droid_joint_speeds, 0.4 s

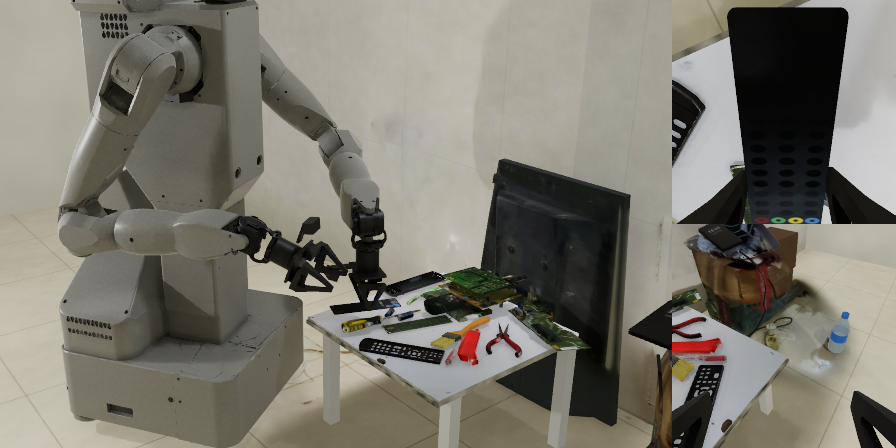R joints 31 -3 -3 127 -5 -26 0, 449 -245 239, 94 0 -34, 0 -100 -1, 89. L joints 36 29 -73 -94 -46 7 82, 441 8 69, -1 0 -100, -57 82 0, 48. Camera 959 -1659 910, -32 88 -34, 94 34 0

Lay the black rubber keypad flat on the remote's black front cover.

[0.00, 0.00, 0.00, 0.00, 0.00, 0.00, 0.00, 0.01, 0.23, -0.26, -0.10, 0.40, 0.07, -0.45, -0.05, 0.62]
